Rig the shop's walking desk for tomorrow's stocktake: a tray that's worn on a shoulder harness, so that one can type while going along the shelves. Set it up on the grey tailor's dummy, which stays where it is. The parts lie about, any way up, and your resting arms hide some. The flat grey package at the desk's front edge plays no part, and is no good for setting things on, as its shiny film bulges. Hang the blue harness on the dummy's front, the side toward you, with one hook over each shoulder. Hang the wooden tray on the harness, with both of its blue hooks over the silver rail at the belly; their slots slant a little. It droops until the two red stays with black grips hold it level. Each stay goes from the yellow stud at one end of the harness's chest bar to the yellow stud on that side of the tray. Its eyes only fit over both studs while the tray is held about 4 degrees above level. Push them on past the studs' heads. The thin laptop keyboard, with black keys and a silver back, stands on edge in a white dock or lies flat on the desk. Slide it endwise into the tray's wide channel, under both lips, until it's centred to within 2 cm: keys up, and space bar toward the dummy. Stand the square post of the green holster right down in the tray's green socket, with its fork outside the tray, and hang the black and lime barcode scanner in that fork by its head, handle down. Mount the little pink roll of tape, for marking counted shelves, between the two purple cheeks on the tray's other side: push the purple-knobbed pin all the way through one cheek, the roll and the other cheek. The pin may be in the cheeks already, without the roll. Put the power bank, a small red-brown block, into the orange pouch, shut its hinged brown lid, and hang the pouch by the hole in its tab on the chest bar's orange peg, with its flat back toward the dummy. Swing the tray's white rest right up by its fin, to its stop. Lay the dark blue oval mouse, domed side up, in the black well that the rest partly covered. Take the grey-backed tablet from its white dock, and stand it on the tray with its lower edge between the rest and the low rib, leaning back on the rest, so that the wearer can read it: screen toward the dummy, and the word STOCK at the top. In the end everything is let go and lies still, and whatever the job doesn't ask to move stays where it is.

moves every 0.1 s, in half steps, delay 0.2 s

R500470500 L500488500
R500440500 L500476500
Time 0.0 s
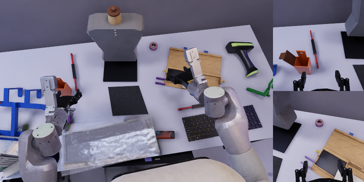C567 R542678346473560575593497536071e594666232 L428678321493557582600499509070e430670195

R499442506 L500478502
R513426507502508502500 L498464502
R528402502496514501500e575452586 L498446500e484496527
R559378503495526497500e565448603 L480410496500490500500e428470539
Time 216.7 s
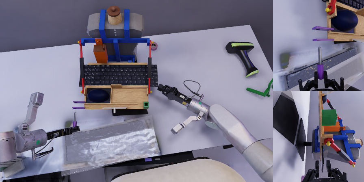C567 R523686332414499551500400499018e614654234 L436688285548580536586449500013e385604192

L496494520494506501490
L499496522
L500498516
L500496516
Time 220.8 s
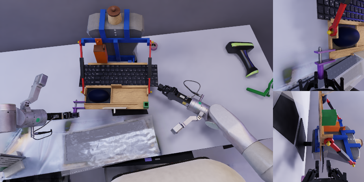C567 R523686332414499551500400499018e614654234 L435686298549583527586449498013e384609207

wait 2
L500498502500500500516
L500498502500500500516
L502500502500500498513
hold
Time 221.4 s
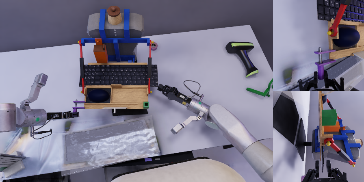C567 R523686332414499551500400499018e614654234 L434686299549583527586449498020e384609208

hold
hold
hold
L492482492
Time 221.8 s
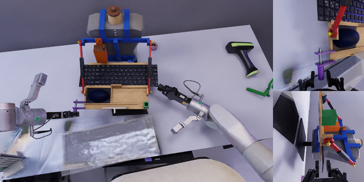C567 R523686332414499551500400499018e614654234 L434686299550582527586449498028e384609208

L480464487
L472454488
L474454488
L483472494
L494490499
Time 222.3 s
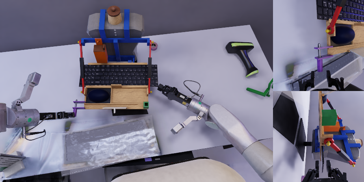C567 R523686332414499551500400499018e614654234 L431680296550582527586448498028e384608204

hold
hold
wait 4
R501502504498502502540
R502502511493502503540
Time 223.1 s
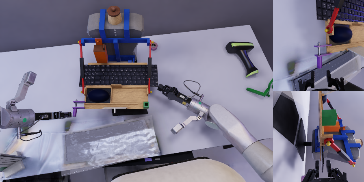C567 R523686332414499551500400499018e614654234 L430678296550582527586448498028e384607203

R505504522487506505531
R507504532484508509512
R507506543477510513500
R508508555470514516500
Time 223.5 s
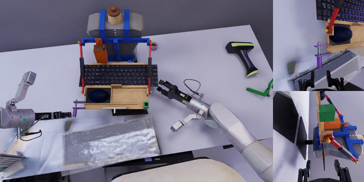C567 R524687334415501553503400506058e613655235 L430678296550582527586448498028e384607203

R507508559468514515500
R506510559468514515500
R505510561470514516500
R503510560468514515500
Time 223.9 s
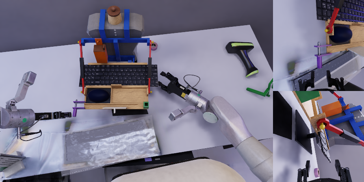C567 R525689345420505560515405528060e608658238 L430678296550582527586448498028e384607203

R501510560468514515500
R500510557468514515500
R500512557468514515500
R500510557468514515500
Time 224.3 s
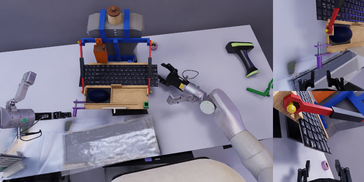C567 R526692357426512566529417548060e603660243 L430678296550582527586448498028e384607203

R500510557468514515500
R500508555468514515500
R500508555468514515500
R500506555468514515500
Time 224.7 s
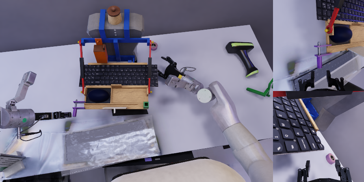C567 R526696367431521569543435563060e597662249 L430678296550582527586448498028e384607203

R501506553468514515500
R499506553468514515500
R499506553466514515500
R497504551468514513500
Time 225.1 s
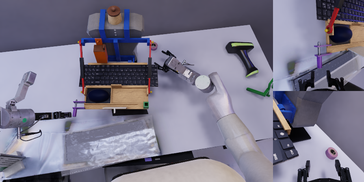C567 R527699378435532569555458572060e591662257 L430678296550582527586448498028e384607203

R497496532484510509500
R496498528484508509500
R500508527477508509500
R499500531482508508500
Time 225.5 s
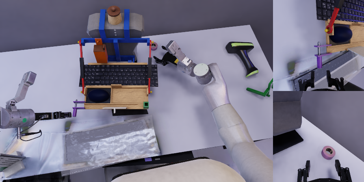C567 R527700386438540568564476573060e585660264 L430678296550582527586448498028e384607203

R498498520489506506500
R495500515491506504500
R495504513489506506500
R495502515489506506500
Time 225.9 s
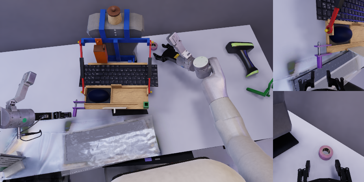C567 R527701390440545566569488572060e582658270 L430678296550582527586448498028e384607203

R497502516489504506500
R497502516489504506500
R499502514489506504500
R496498507493504503500
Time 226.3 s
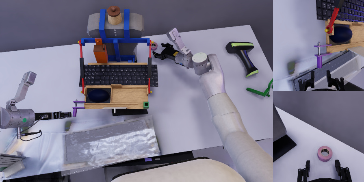C567 R527702393440548564572496570060e579656273 L430678296550582527586448498028e384607203

R495498503
hold
hold
hold
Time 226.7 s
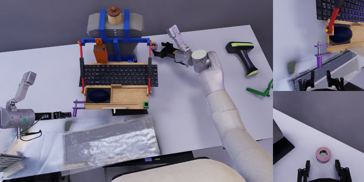C567 R526702394441550563573500568060e578655276 L430678296550582527586448498028e384607203

R493510513
R488520526
R484520525500502500500
R481514522
R480514518
R479512520
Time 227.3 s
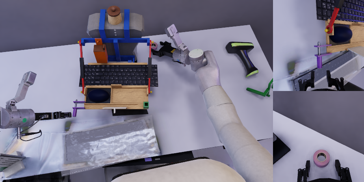C567 R525706398442550564574500567060e574652280 L430678296550582527586448498028e384607203

R487506512500498500460
R493500505500498500460
R498500500500500500460
R498502498500500500460
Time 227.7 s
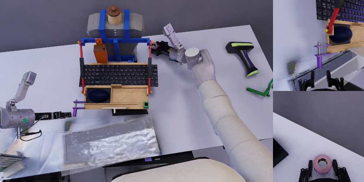C567 R522708401441549564574500568044e569647285 L430678296550582527586448498028e384607203

R498502498500500500460
R498502500500500500460
R498472500
R500444498
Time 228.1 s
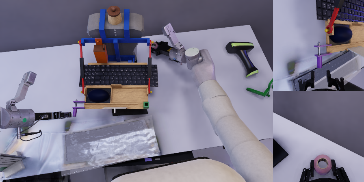C567 R522708401441549564574500567040e570647285 L430678296550582527586448498028e384607203

R502456500
R502488498
R501506496
hold
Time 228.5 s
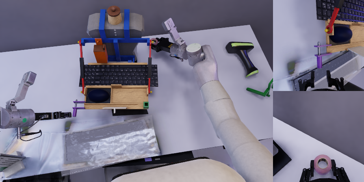C567 R521700401441549564574500567040e572649283 L430678296550582527586448498028e384607203

hold
R499482494496498501490 L507488522510502500533
R499464487491498502490 L517478545518504500533
R499442485491498504490 L531470556525506499521
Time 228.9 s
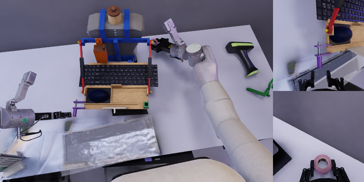C567 R521700401441550563574501568040e572650282 L430677296550582528586449497034e384607203

R498436479487498505490 L538472560527506498505
R498436479489498504490 L540474558526506495500
R498432479489498504490 L546478551524506495500
R499432475489498504490 L551480548523506497500
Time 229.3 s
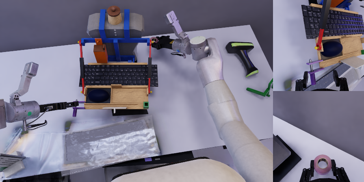C567 R521690397439554557573510568040e575650281 L435672308551576541585450486060e384608206

R501428476489500504490 L554480545523508497500
R502448482493500503490 L540486531517508498500
R502448482493498503490 L540486531515506497500
R501440476489498504490 L551480540519506496500
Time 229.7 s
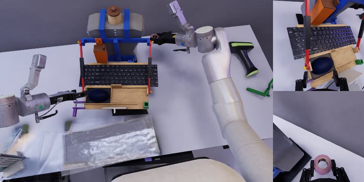C567 R520678392437558552572518567040e578650281 L444668317555567550583451474060e385610211

R501424476491500504490 L560476544524508495500
R501444484 L545484530517506496500
R500446482495498503490 L543484526515504497500
R500440471491498504490 L552476534521506496500
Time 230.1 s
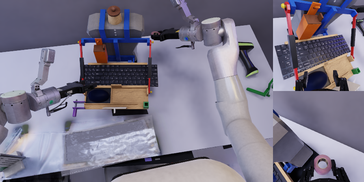C567 R520665386435560547571525566040e581648283 L454664326559557557581454463060e386612216

R500426471493498505490 L561470538524508495500
R500446482 L543480526515506497500
R511458480495500497490e593432514 L541484526515504497500e511526525
R507450469492498498490e592422512 L550478536521504496500e514532530
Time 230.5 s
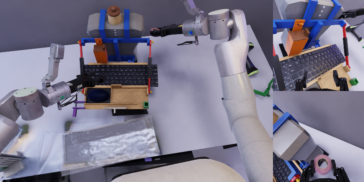C567 R519655381431559542568533565040e586644284 L462659332562549562579458455060e387614221

R506436462492498500490e580420509 L562478536524506495500
R508448473e554442506 L541486526517504498500
R503454468494498499490 L518496510
R490454455489496502490 L503500503
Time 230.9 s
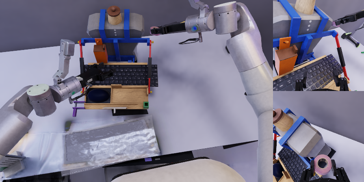C567 R518645375429560537567538564040e600632286 L472655338564538566577464447060e389619226

R486452452491496502490
R492466470
R476492470494498499490e512474503
R454512459488496499490e505476507
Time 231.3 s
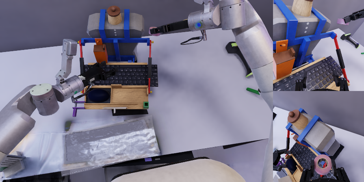C567 R516636366428561532565544562040e606625287 L473655339564537567576465446060e390619227

R449514454488496497490
R464508469492498500490
R457516470494496501490
R450528466492498498490e496484509
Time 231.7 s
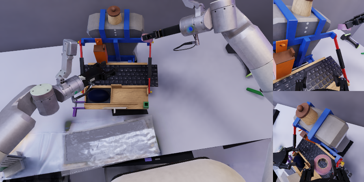C567 R508638359427563526564549559040e606621288 L473655339565537567576465446060e390619227

R440536458490496498490e494482511
R465522474495498497490
R462524479494498499490
R449536479494498501490
